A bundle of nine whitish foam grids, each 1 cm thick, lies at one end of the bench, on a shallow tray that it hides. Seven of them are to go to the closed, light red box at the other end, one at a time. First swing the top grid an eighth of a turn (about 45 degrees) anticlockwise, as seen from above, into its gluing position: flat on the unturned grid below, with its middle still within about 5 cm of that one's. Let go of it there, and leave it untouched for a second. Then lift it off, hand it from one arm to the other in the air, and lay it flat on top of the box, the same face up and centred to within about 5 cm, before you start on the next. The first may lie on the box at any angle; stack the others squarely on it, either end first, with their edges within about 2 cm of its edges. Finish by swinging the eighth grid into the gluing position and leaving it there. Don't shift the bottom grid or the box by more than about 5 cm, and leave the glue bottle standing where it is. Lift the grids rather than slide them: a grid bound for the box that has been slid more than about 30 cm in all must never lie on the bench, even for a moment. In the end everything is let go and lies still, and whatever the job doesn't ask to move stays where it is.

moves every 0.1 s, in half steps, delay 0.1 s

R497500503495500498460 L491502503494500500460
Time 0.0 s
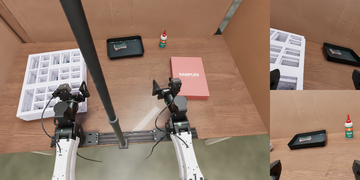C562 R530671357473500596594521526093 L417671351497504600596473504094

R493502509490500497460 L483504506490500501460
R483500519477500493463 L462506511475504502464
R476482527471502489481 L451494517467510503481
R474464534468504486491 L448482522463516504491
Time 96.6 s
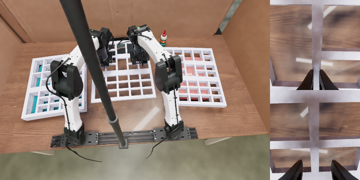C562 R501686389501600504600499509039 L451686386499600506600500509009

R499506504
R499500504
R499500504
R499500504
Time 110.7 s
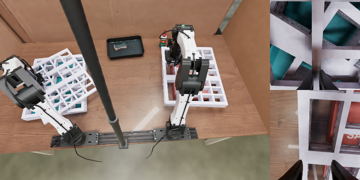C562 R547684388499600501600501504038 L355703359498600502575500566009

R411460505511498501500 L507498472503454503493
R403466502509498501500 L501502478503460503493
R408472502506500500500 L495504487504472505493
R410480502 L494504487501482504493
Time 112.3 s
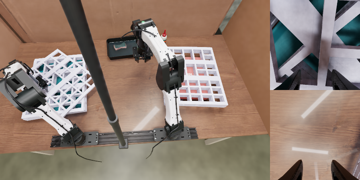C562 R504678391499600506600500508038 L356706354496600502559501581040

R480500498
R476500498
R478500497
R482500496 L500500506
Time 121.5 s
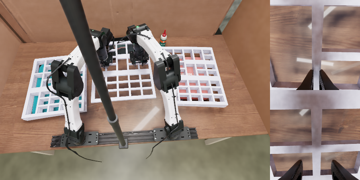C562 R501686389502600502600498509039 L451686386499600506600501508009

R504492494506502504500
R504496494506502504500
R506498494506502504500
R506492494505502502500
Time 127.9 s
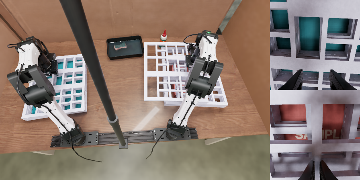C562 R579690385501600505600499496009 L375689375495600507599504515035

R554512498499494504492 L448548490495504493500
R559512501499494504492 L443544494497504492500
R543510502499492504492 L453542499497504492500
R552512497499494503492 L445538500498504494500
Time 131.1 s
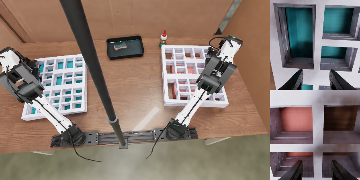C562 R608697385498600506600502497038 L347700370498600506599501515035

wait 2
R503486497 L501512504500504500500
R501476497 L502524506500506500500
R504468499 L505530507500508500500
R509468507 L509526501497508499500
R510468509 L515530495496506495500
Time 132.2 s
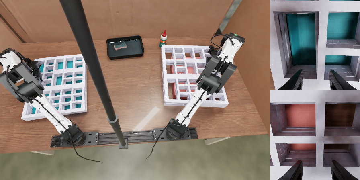C562 R607693384498600505600502497038 L345703372497600507599502512035

R509472507 L516532492494502496500
R508480506 L516528492494502496500
R508486506 L518522492496502495500
R508488504 L516520492496502495500
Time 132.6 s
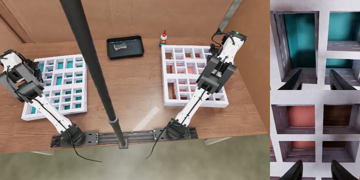C562 R607690385498600505600502497038 L345706372497600507599502512035

R508488504 L518518492496502495500
R508488504 L516516492496502495500
R505490502 L513512495
R504494501 L508506499
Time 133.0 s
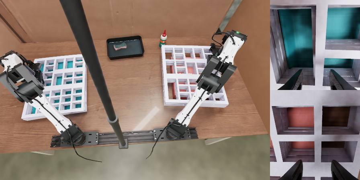C562 R608689385499600506600502497038 L346707371498600506599501512035

R504496499 L506504498
L504502499
hold
hold
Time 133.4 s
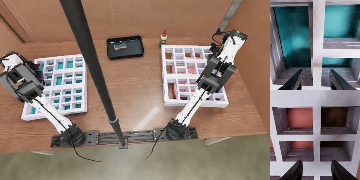C562 R608689385499600506600501497038 L347708371500600505599500512035

hold
R490500501 L500500500501500502466
R480500503 L500498500501500502465
R450498502 L500498500500500500490
R423498499499498503500 L500496500500500500493
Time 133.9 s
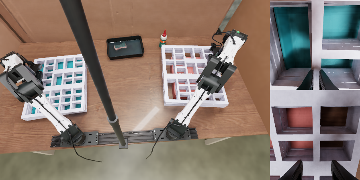C562 R608690385499600505600501497038 L347708371499600506599500512009

R402484504 L500496500501500502493
R398466510508498497500 L498496501501500502493
R401460509509500495500 L500484500
R405466505507502495500 L500472500
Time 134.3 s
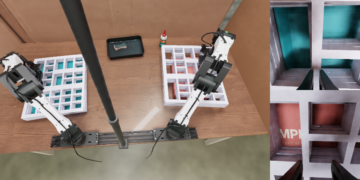C562 R594690385498600502600502500038 L347708371500600506599500512009

R404470504 L500466500501496502493
R403472502504504499500 L501458502501492502493
R405470501506504498500 L499460492501478504493
R404470499506502498500 L499464484504466505493
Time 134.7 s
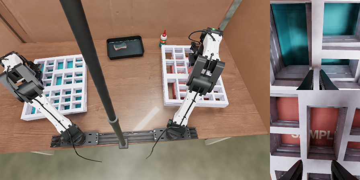C562 R579687387498600503600502502038 L348707370501600504599499513009

R406470497 L502468474504454505493
R406470497 L502470468502450506493
R404472493 L500472468503446508493
R404472491502504499500 L498474465503444508493
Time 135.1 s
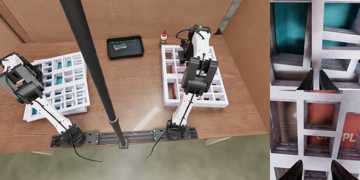C562 R563684389499600505600501504038 L351706366502600503595497532009

R405472488 L498474465503444508493
R408472491 L498474465503444509493
R410470495506504500500 L502474468503444509493
R409466500508504499500 L503474467503442508493
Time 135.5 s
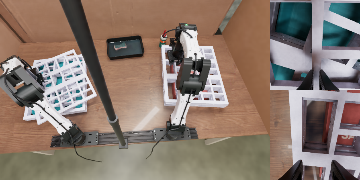C562 R548683388499600501600501506038 L354706360500600503584498554009

R410464502508504499500 L504480469501442508493
R408464504510504499500 L504486469501442508493
R410472503508504499500 L502496474501452508493
R410482502506504500500 L498500482503462508493
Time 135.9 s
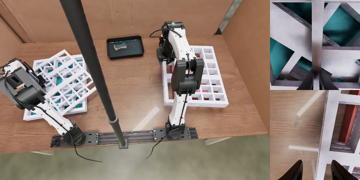C562 R533679389499600504600500508038 L357707356499600503568499573009

R410490502504504501500 L492502488501474508493
R410498502 L492502490500482506493
R410502502 L492500490498486507493
R414500502 L494498487498490505493
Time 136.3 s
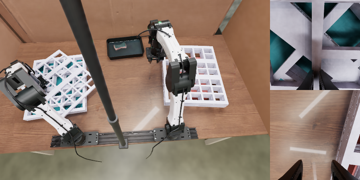C562 R519678389499600505600501509038 L356708356497600504563499578009

R439500500 L494496489497492503493
R449500501502504499500 L494496489497492503533
R456498500 L494494489497492503533
R453498499 L494494489497492503520
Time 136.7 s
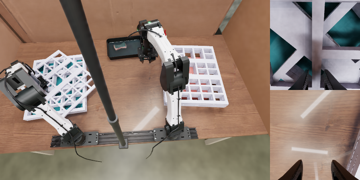C562 R511678390499600506600501508038 L356708356497600504562499578030

R455500499 L494494494499494504500
R466500499 L494494494
R472500499 L495494493
R474500498 L494494496
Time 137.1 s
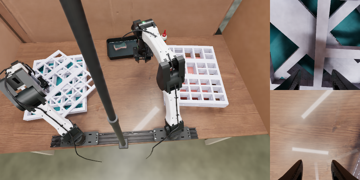C562 R505678390499600506600501508038 L356708355496600503560500580040

R472500497 L496494499
R477500495 L496496501
R484500495 L499496503
R489500498 L499498503
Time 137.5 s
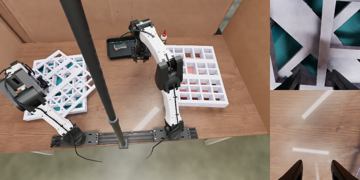C562 R502678390499600506600500508038 L356708354495600502559501580040

R490500497 L501500508
R490500497 L501502515
R490500495 L501502515
R492500496 L501502515
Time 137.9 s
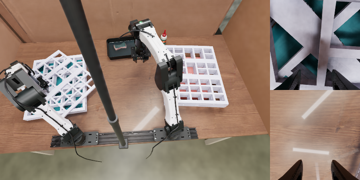C562 R502678390499600506600500507038 L356708354495600503559501581040

R495500498 L500502513
L500502513
L498502513
L498502511
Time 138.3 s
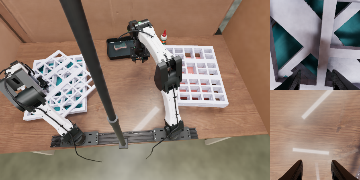C562 R501678390500600506600500507038 L356708354495600503559501581040

L498502511
L498502511
L499502511
L501504508
L501506504
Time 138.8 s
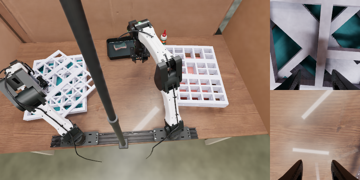C562 R501678390500600506600500507038 L355707356494600503559501581040

L501504502
hold
hold
hold
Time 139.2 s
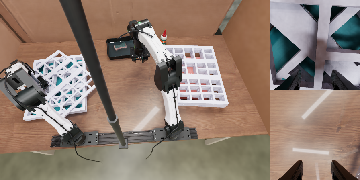C562 R501678390500600506600500507038 L355708356495600503559501581040

hold
L500502500499500498460
L502502499499500498460
L502500499500500500487
L501502497498500501493
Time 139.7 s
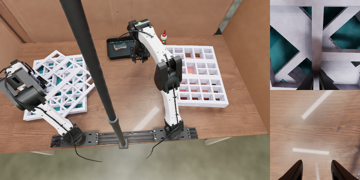C562 R501678390500600506600500507038 L355708356495600503559500581009

L502502495497500499493
L501500497500500500493
L501486497
L501474497
L509462501500502500493
L517454507501506502493
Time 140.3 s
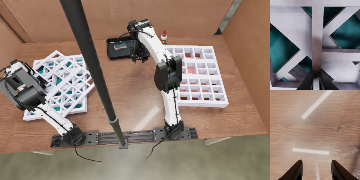C562 R501678390500600506600500507039 L356707356496600502559501581009

L540454518503512503493
L561454523506518504493
L573456528506520506493
L581464521506520504493
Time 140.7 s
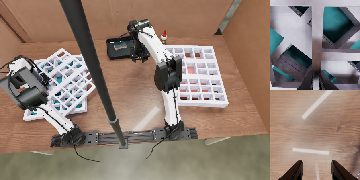C562 R501678390500600506600500507039 L364702361496600503567500575009

L584474511501518502493
L585476507500518500493
L583472507501518502493
L581470508501518502493
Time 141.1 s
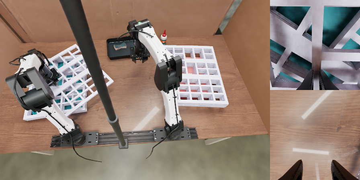C562 R501678390500600506600500507039 L379699366496600504576500565009

L582468510501518502493
L580470511501518502493
L550474504503510503493
L548468509505510502493
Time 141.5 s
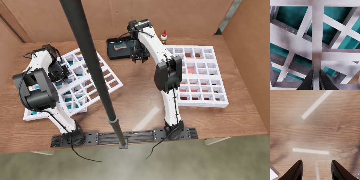C562 R501678390500600506600500507039 L393697369498600502583501555009

L555462513505512502493
L543466513507510502493
L548460522510512503493
L554458522510512503493
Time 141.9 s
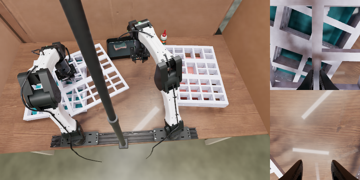C562 R501678390500600506600500507039 L401695370498600501587502550009

L543460519510510503493
L550462521509510501493
L556462521507512502493
L570462526507516502493
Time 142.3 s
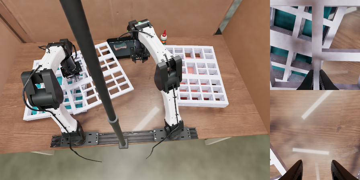C562 R501678390500600506600500507039 L411691373497600503591501542009

L577468528506518500493
L575478527504518501493
L574486525503518501493
L574490525501518502493
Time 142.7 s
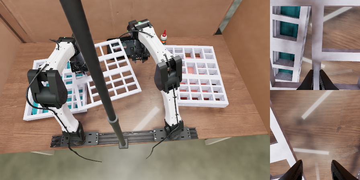C562 R501678390500600506600500507039 L425687378498600506595500530009

L574490525501518502493
L570492526501518502493
L565494524503516501493
L546494518503510501493
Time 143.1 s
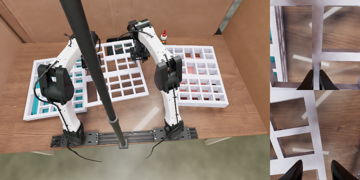C562 R501678390500600506600500507039 L439687382499600505598500518009

L536494513501508502493
L530494513501508502493
L529496516503508501493
L523496511503506501493
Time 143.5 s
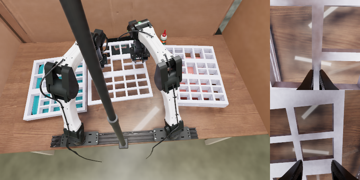C562 R501678390500600506600500507039 L446687384499600506599500513009

L518496509501504502493
L515494507501504502493
L513496508
L513496508502504499493
